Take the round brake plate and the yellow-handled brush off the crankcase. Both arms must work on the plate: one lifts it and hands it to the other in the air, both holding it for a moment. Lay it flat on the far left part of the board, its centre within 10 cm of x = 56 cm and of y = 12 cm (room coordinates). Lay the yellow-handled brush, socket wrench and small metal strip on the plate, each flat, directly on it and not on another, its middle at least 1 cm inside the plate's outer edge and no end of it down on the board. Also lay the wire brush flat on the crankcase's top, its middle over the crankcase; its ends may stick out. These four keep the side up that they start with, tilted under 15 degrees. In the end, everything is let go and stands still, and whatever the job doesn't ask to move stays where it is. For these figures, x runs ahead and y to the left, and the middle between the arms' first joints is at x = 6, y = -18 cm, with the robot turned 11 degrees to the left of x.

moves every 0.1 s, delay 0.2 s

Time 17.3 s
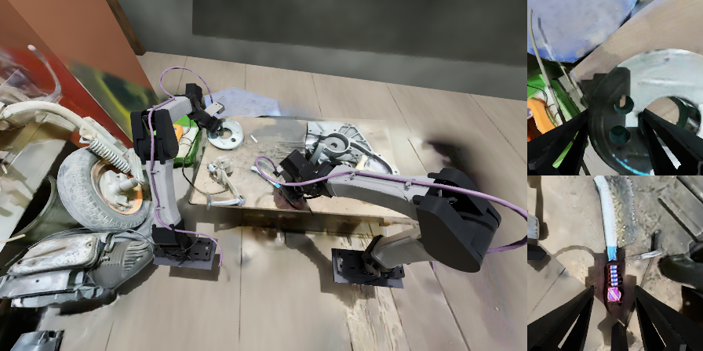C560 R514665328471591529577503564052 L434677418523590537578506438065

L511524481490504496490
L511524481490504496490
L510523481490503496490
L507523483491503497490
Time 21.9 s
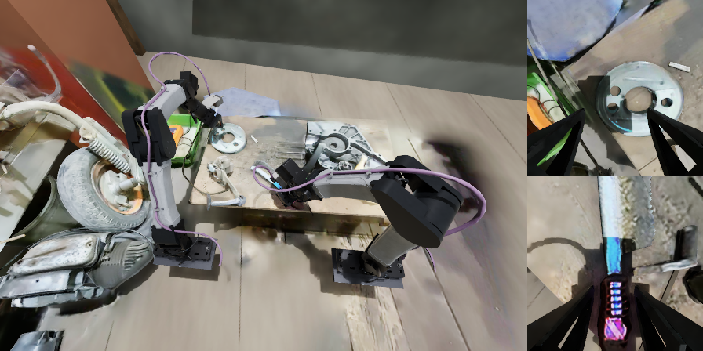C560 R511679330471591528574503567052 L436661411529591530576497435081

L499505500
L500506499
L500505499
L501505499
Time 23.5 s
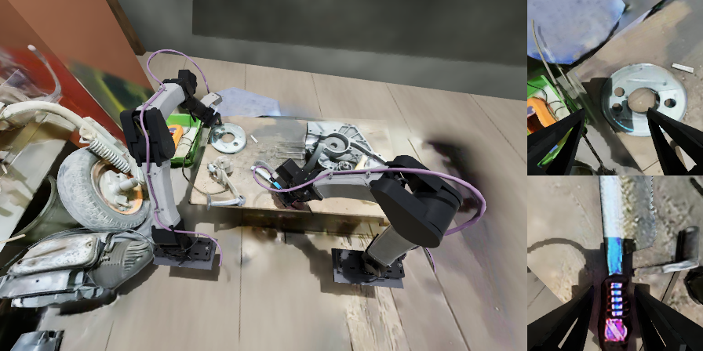C560 R511679330470591528574503567052 L436661412527591531576499435081

hold
hold
R500500500500500500460
R500500500500500500460
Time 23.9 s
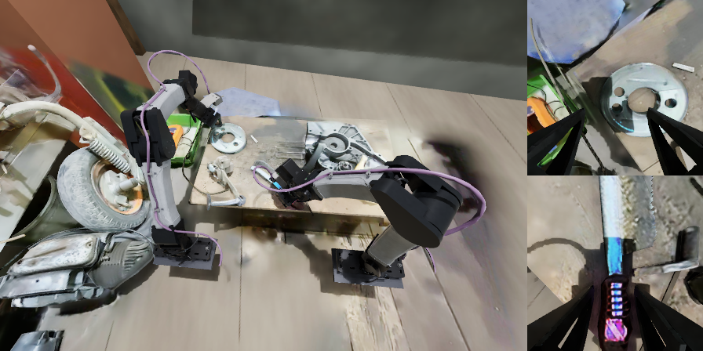C560 R511679330470591528574503567052 L436662412527591530576499435081

R500500499500500500463
R500500500500500500463
R500499500500500500463
hold
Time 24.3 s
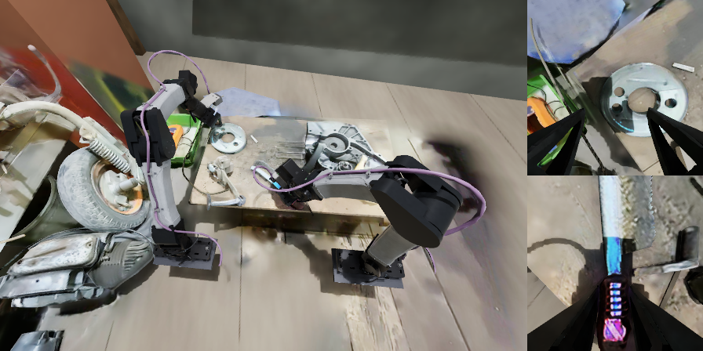C560 R511679330470591528574503567037 L436662412527591530576499435081

hold
R500486500
R500471500
R500445500
R498422501
R496405504502500502490
R498403502
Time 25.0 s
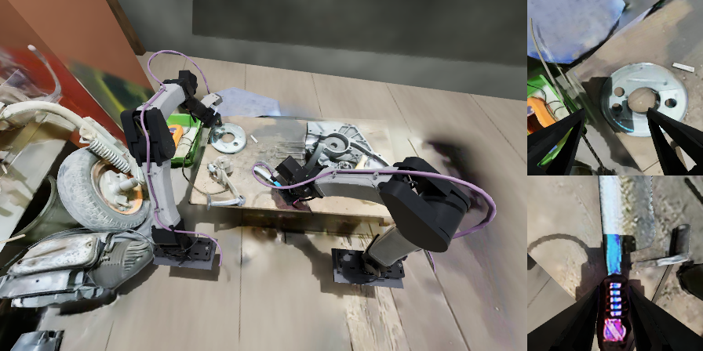C560 R511670329472592526574503567037 L436662412527591530576499435081

R508411499
R517418496498500498490
R541439505497497497490
R562455515498495498490
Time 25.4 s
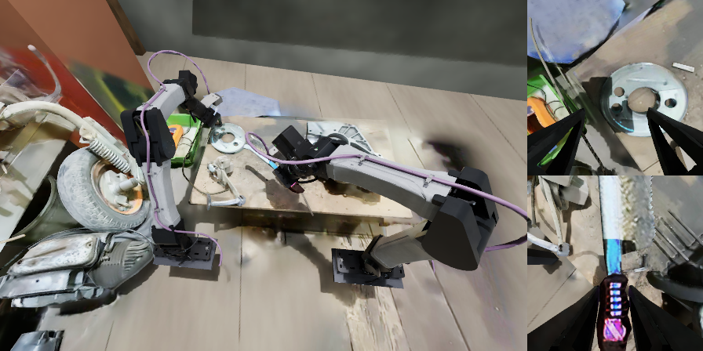C560 R509641333469590529574504567037 L436662412527591530576499435081

R576475522499493498490
R575484524500489499490
R566485524502485501490
R562484527503483503490
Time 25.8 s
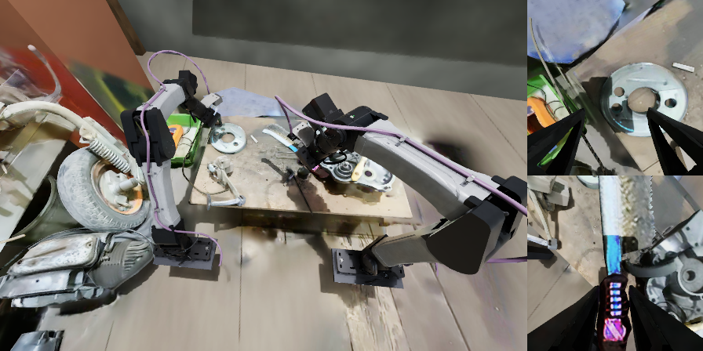C560 R529633341473592526576504565037 L436662412527591530576499435081

R560484530504482503490 L509500497500494500495
R559488532503482503490 L517500494500487500495
R559492530503482503490 L531497491500475500487
R559492529503482503490 L544482493504465501489
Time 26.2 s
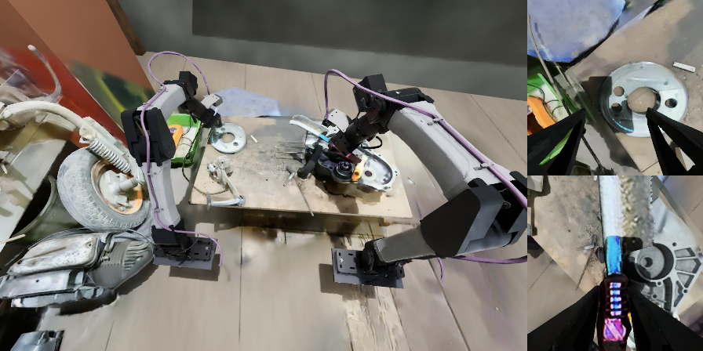C560 R557632353471593524571504570037 L436666410526593527578496438077

R554498526503483503490 L550468498509458502484
R549505524503484503490 L549464501512452502489
R536520517502487504490 L543468501511448501484
R528530514502490504490 L537476499509446501489
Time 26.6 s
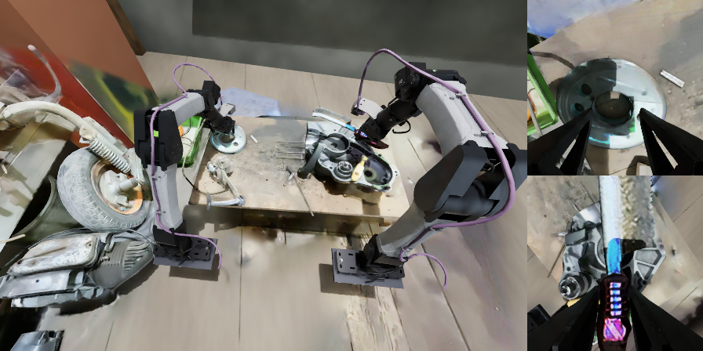C560 R580634364469592522564504576038 L455668403514595529593498463056

R517532510502492504490 L535479497508445501484
R512533510503494503490 L535481497508445502489
R504525508504496503490 L530494494505450502488
R500518507504497503490 L523508488502456503493
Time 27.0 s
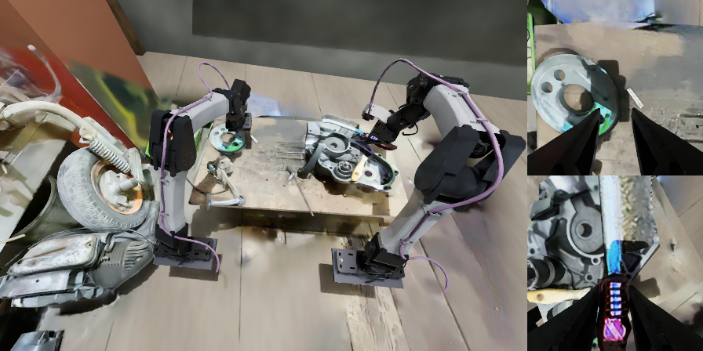C560 R589646367467593517559506580038 L473662402498593538600499507035

R497511507504498503490 L508518488500468504500
R497510506504498503490 L500521491501478504500
R497507504503499504490 L491512497502486504500
R497505502501499503490 L490503502503491503500
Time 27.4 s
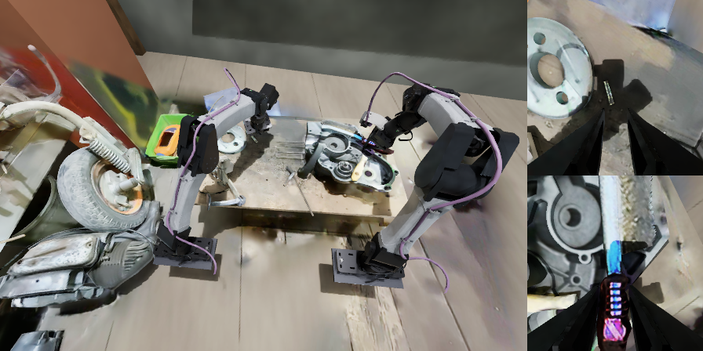C560 R590652368466592519558504582038 L484668398486593534593501537029

R498501501 L492499503503495503500
R498501499 L493499503502496503500
R498501499 L493499502502497503500
R498501499 L493499502502497503500
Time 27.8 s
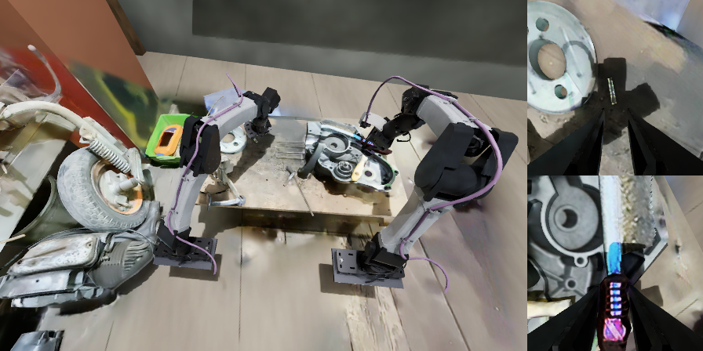C560 R589652369465592520557503582038 L483669398484593534591500542029

R498501499 L494500502502498503500
L495500501501499503500
L497501501
hold
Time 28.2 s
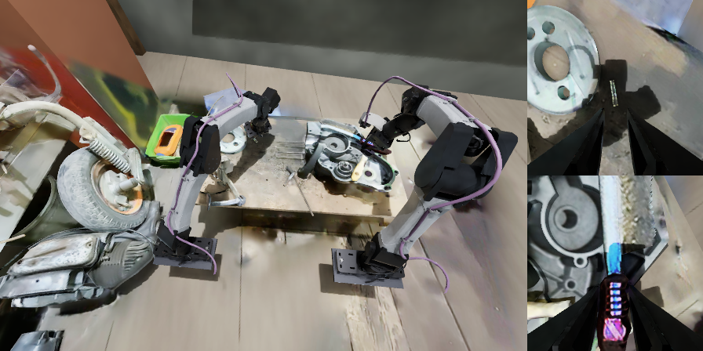C560 R589653369465591520557504582038 L481668399481592535590501544029

hold
hold
hold
hold
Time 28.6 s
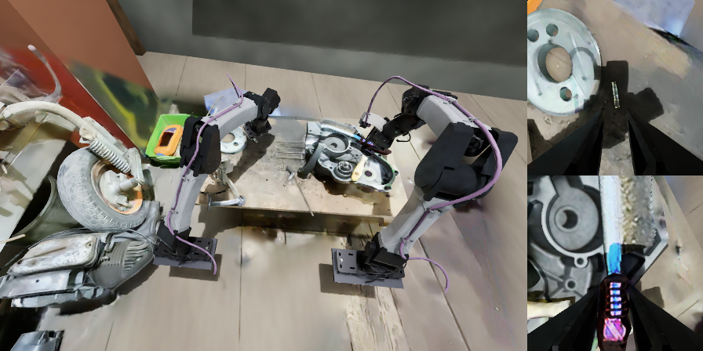C560 R589653369464591520557504582038 L481669399480591535590503544029

hold
L501498500
L501498501
L501498501
L501498501
L501498501
L501498501
L501498501
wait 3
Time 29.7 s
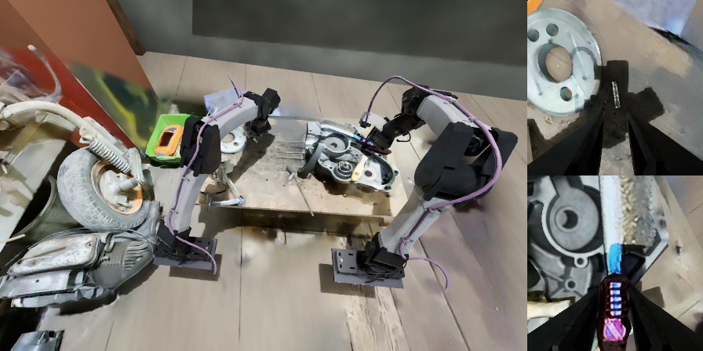C560 R589653369464591520557504582038 L481669399480591535590503544029

hold
R499500500500500501515
R500500500500500501515
R500500500500500500513
R502499499
R503499499
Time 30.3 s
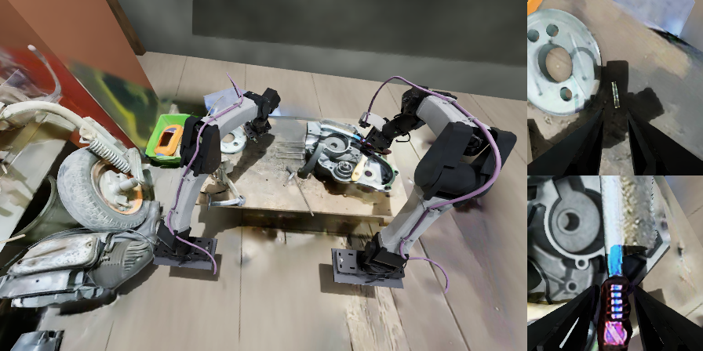C560 R588653369462590520557506582051 L481668399480591535590502544029

R503499499
R503499499 L499512503
R503499499 L497523506
R507486497 L496529507
R510472494 L494534506
R511455488501502498500 L495530505
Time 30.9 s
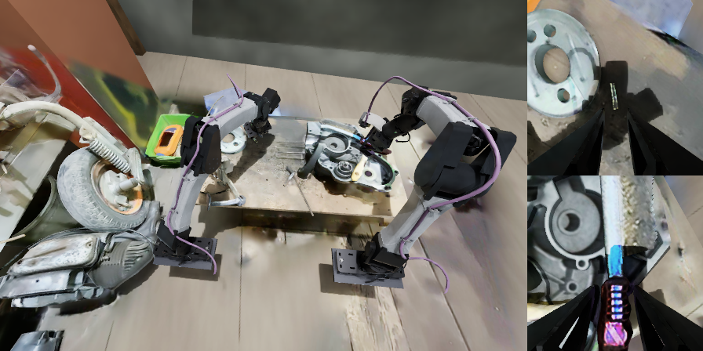C560 R588653369462590520557506582051 L481671400481591536590501544029

R511443484503503499500 L497524505
R501451472506515501500 L499519504
R491460465509527502500 L499519504
R482473459512537503500 L498517502
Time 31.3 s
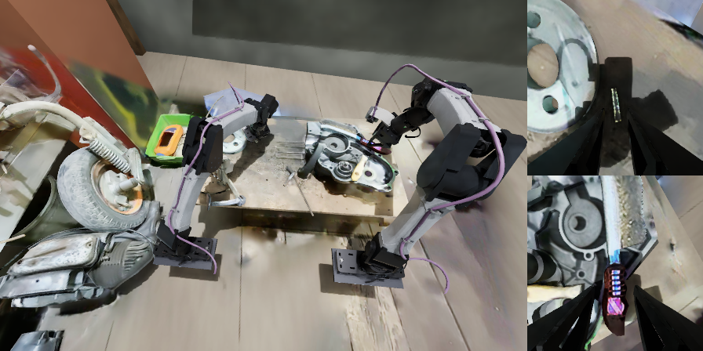C560 R592642365464591522560505580051 L480677402480591536589502545029

R481480467515542503500 L498515500
R483484477518545502493 L497511498
R484484482519547503493 L498509498
R487484482519549503494 L498509498
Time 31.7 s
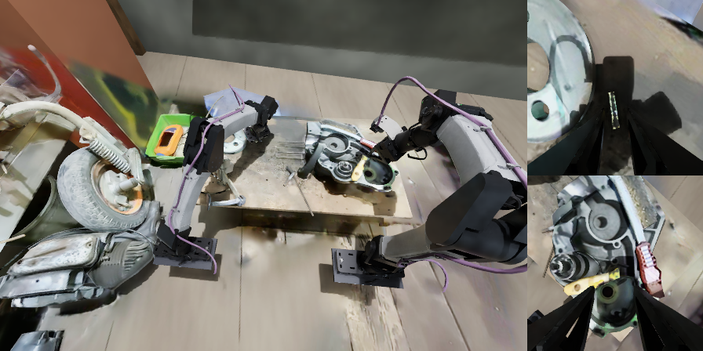C560 R583638345473588538584502554048 L480679403480591536589501545029

R490482481520550503500 L498506499
R492482480520552504500 L499504499
R494483478520554505500 L499503499
R497487479518551505495 L500502499
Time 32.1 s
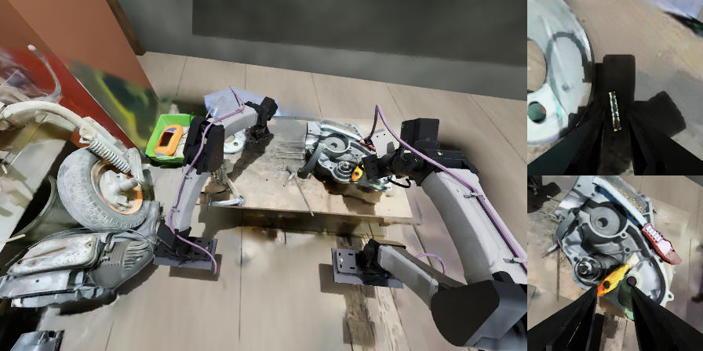C560 R574637333492582556598497518043 L479681402481591536590502544029

R501491479517549505495 L499502499
R506501482513539504500 L499502499
R508508486511530502500 L499502499
R512505493509521501500 L499502499
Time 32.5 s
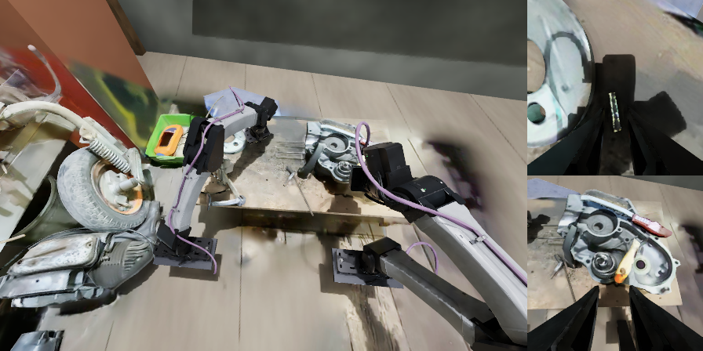C560 R565636324509575565599501485038 L479681402481591536590502544029

R511498500508515501500 L499502499
R509491504509510501500 L499502499
R506491505508507501500 L499502499
R504492504507505501500 L499502499
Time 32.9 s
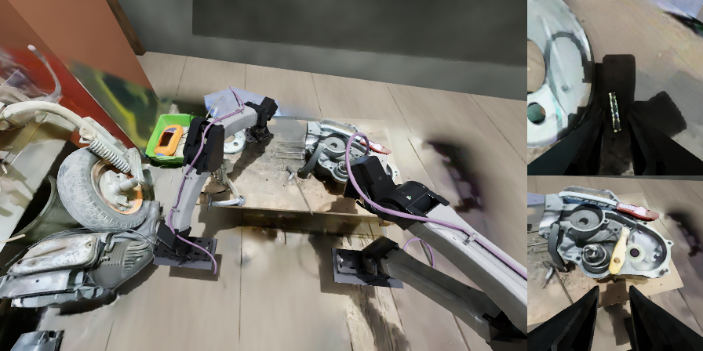C560 R567640321519574565596501471038 L479681402481591536590502544029

R503493504506504500500 L500502499
R502494504505503500500 L499502499
R501496504504501500500 L499502499
R500497503 L500502499
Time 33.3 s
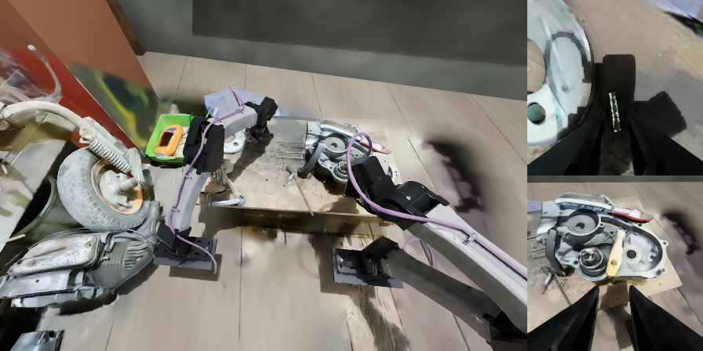C560 R568639321522572566594501467038 L479681402481591536590502544029

R499498502 L500502498
R499498502 L499502499
R499499501 L499502499
L499502499
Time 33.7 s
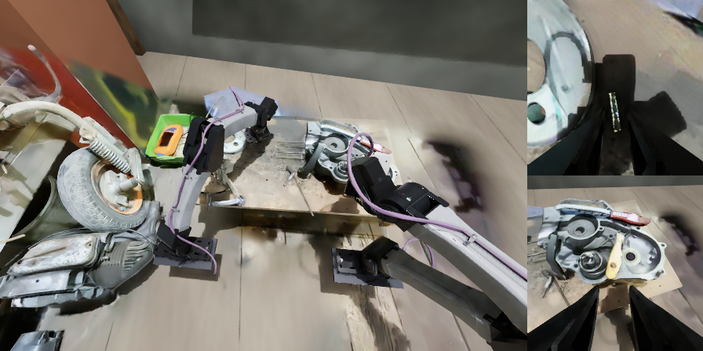C560 R569638322522570568594503466038 L479681402481591536590502544029

L499502499
L499502499
L500502499499501500471
L500502499499501500471
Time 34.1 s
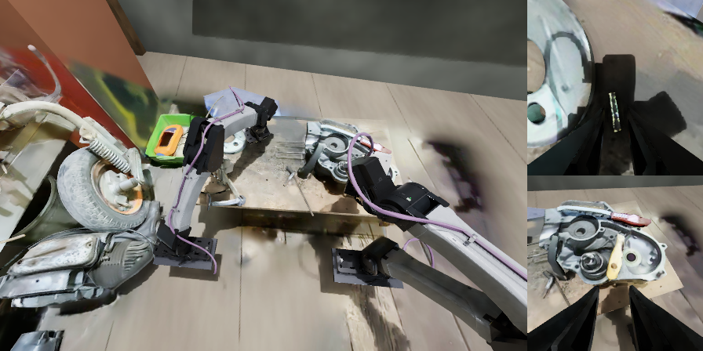C560 R569638322522570568594503466038 L479681402481591536590502544029

L499502498499501500490
L499503495498500500491
L499503495498500500491
L498503495498500500491
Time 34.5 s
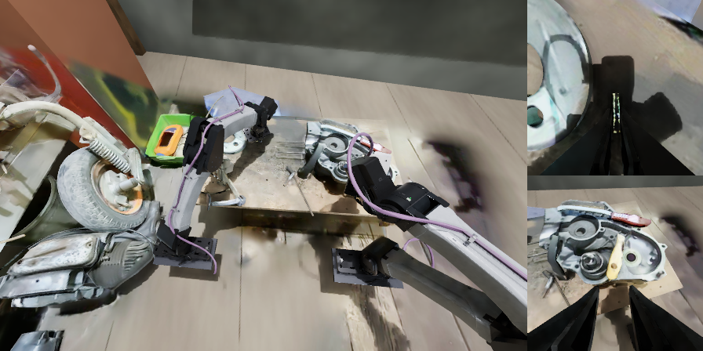C560 R569638322522570568594503466038 L480681403481591538590501543010

L498503495
L498503495
L498489496
L497475496
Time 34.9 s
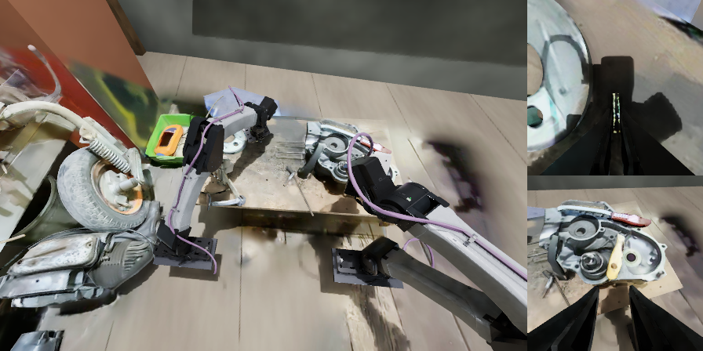C560 R569638322522570568594503466038 L480681403482591538590500543010

L491459500
L486443505499502500491
L469442521503510499491
L453447531505518498491
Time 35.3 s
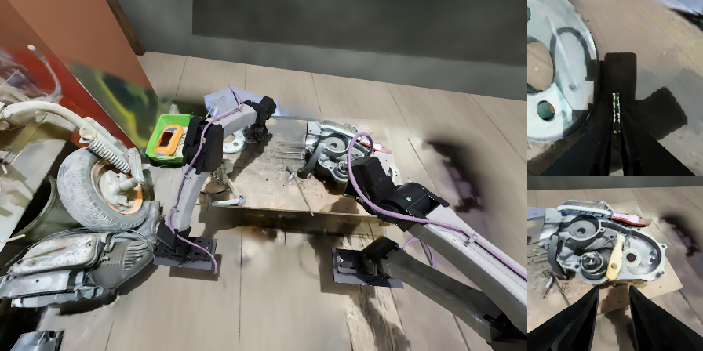C560 R569638322522570568594503467038 L477678402480593532590505543010

L440456537505523498491
L439456544508527497491
L455461544511528496491
L470466538511528496491
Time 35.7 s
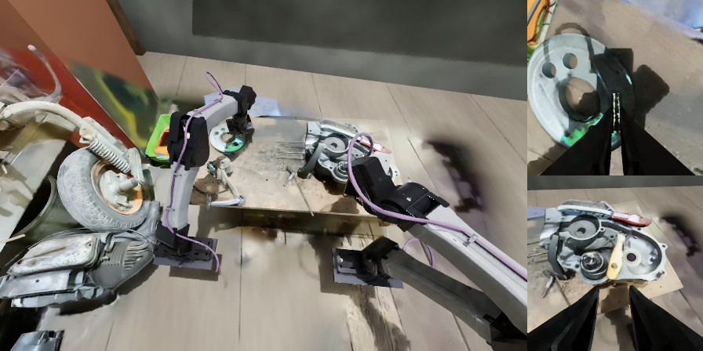C560 R568638322522570568594503467038 L459674407483594529594507532010

L489476530511522497491
L502483525512516497491
L510491519511510498491
L510496516510506498491
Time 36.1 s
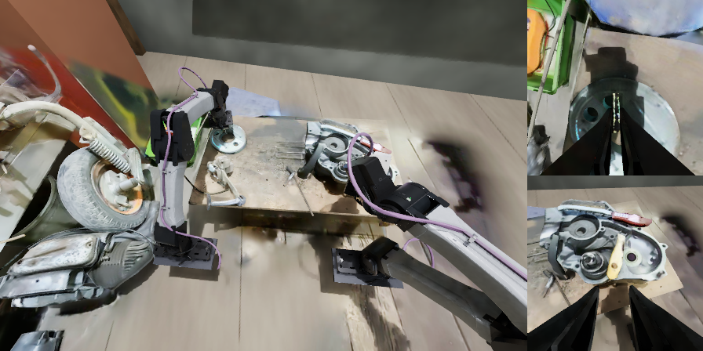C560 R568638322522570568594503467038 L443675415493595532599504512010

L510492515510503498491
L509491511508502498491
L508491509506502498491
L507490507504502498491
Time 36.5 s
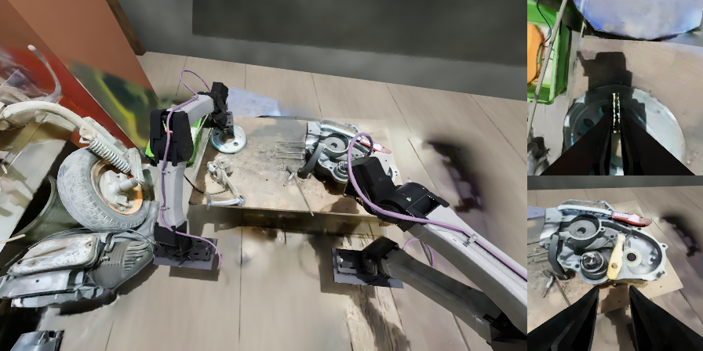C560 R568638322522570568594503467038 L444677417494593537600503509010

L507490506504502498491
L508490505504502498491
L507490505504502498491
L506490504503501499491
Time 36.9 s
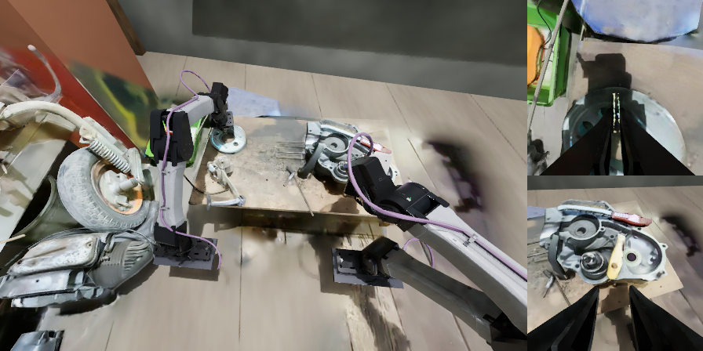C560 R568638322522570568594503467038 L444677418494592538600503508010

L505491503
L504491503
L504491502
L503491502
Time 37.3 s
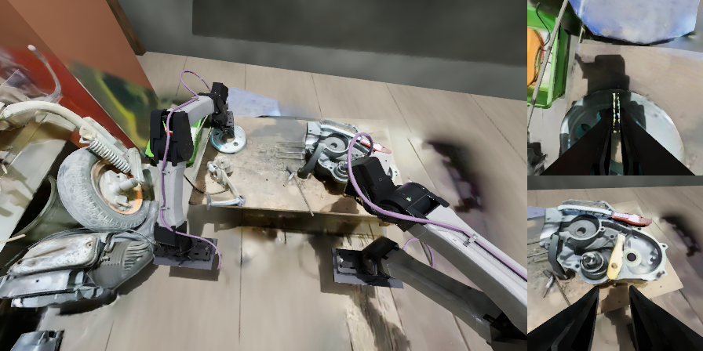C560 R568638322522570568594503467038 L445677418495592539600502508010

L502491503
L499492503
L497492503
L497492503
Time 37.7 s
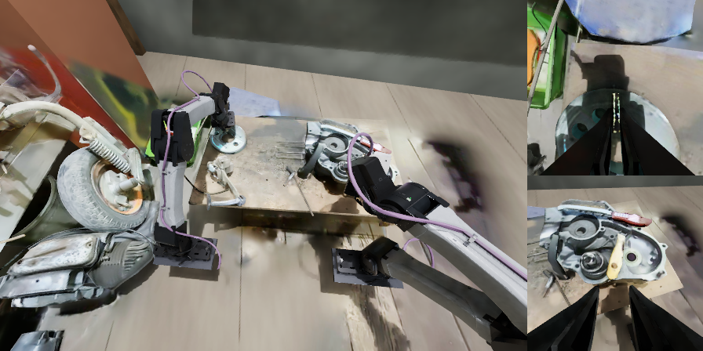C560 R568638322522570568594503467038 L446677418496592539600501506010

L498492503
L498492503
L498493504
L498494503
L498497502
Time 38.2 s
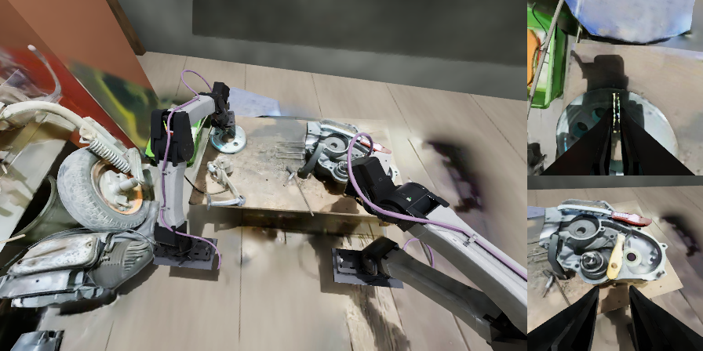C560 R568638322522570568594503467038 L446676418496592539600501506010

hold
hold
hold
hold
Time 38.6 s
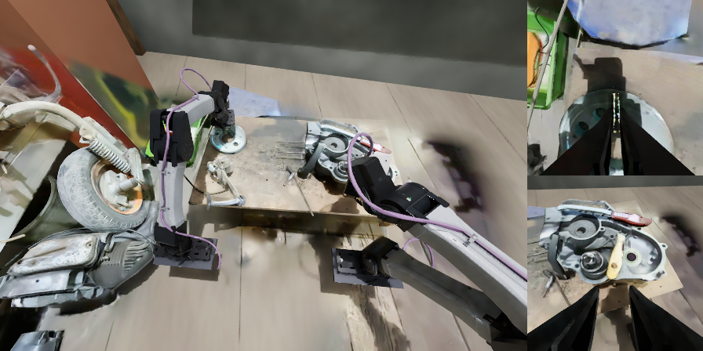C560 R568638322522570568594503467038 L447674418496592540600501506010

L499504500
L500507500
L500509500
L500512500
L499513499
L499513497
L499514496498500500517
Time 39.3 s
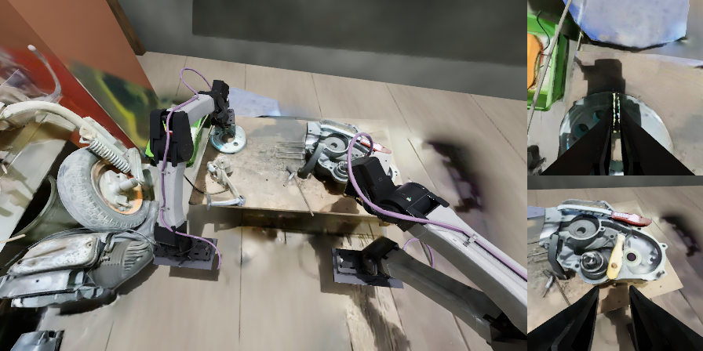C560 R568638322522570568594503467038 L447674420497591542600501507010

L499514495497500500517
L499514495497500500514
L499513495
L500513495
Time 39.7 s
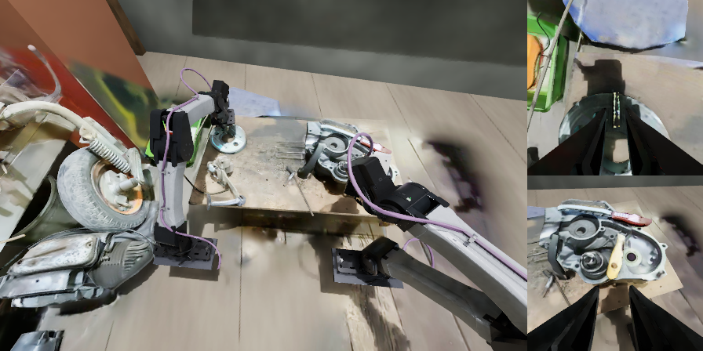C560 R568638322522570568594503467038 L447674420497591542600501507025

L500511496
L501508498
L500506499
L501491498
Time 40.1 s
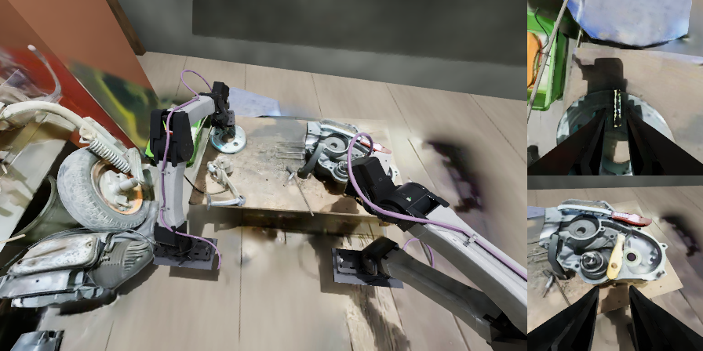C560 R568638322522570568594503467038 L446675419496591541600501507026

L502476496
L510461485499502500500
L518446476500504500500
L532449457501508500500
L544458441501511500500
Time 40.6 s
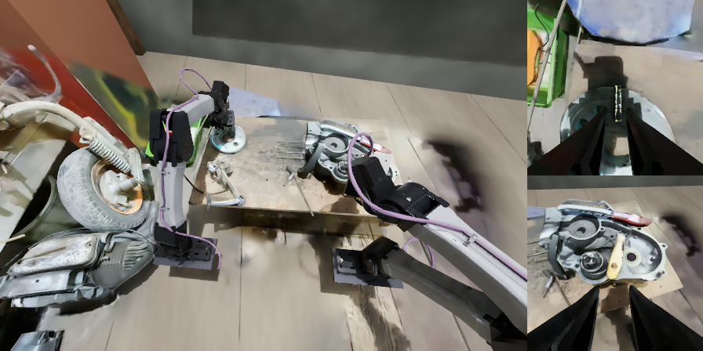C560 R568638322522570568594503467038 L447672416496592538600502506026

L549474432500512500500
L549483436500511500500
L545486440501510500500
L543484442502509499500
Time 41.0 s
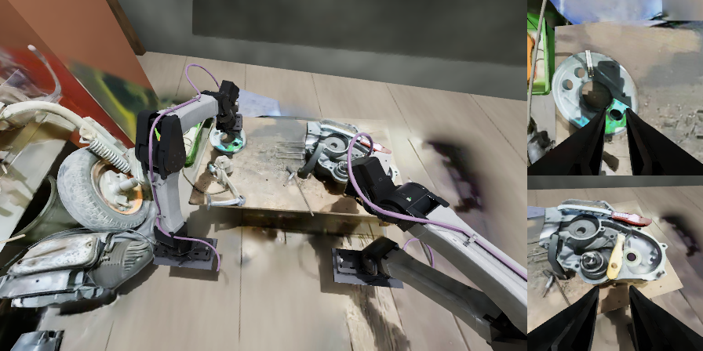C560 R568638322522570568594503467038 L463663394502593536599502490026

L543481442503509499500
L544480442503509499500
L545482442503509499500
L544485441502508499500
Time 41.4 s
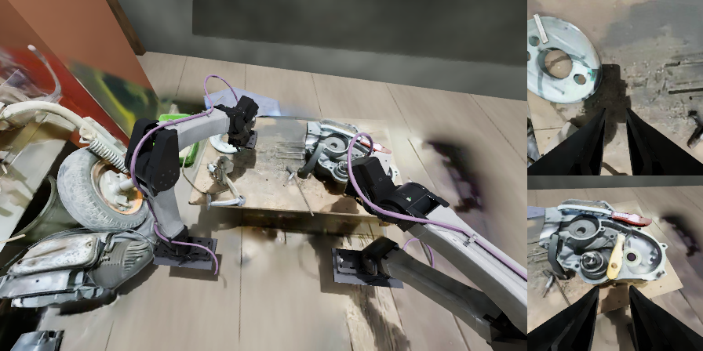C560 R568638322522570568594503467038 L477662375506594534597502477026

L546492445500514500500
L549496448499520501500
L549504460498526501500
L549510469496531502500
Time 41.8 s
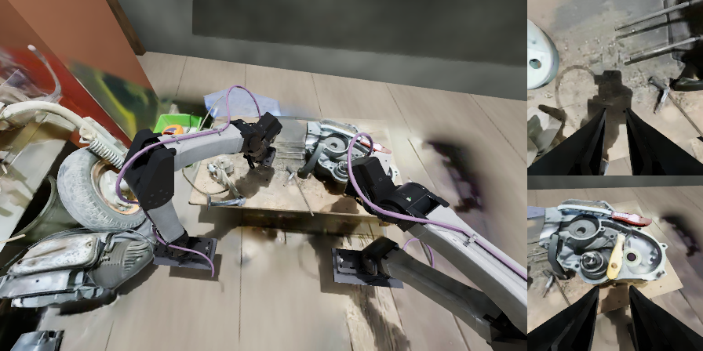C560 R568638322522570568594503467038 L497660352514594532591501458026

L541516482497523501500
L533520490498514501500
L519513495500506500500
L512504500501503499500
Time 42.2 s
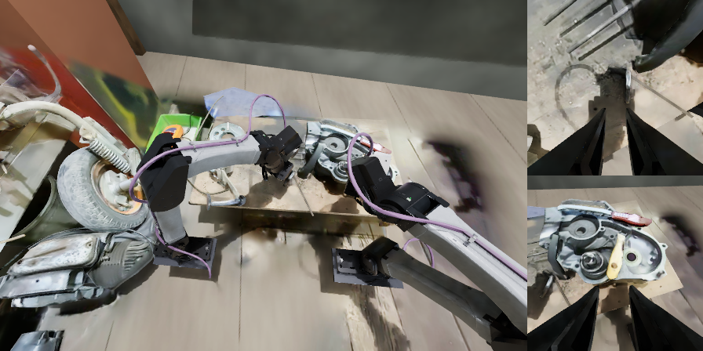C560 R568638322522570568594503467038 L509665343519595525578501437026

L509496502
L507495503
L505496502
L505496502
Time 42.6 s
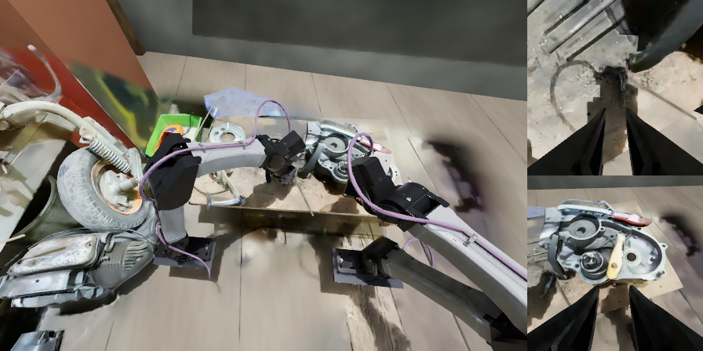C560 R568638322522570568594503467038 L511667343519595525577501436026

L505497502
L504498501
hold
L499503499
